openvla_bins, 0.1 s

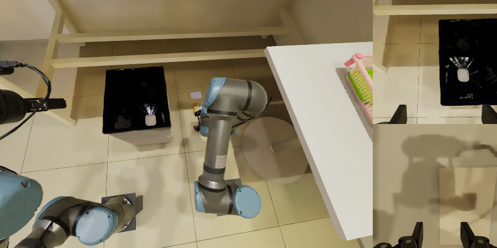R 120 52 1222, -4 44 90, 96 -24 16, 48. L -414 -58 456, -12 -16 98, 99 -9 11, 88. Camera 512, 6 -35 -93

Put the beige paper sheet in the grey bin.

128 132 137 128 128 128 138 128 128 128 128 128 128 255
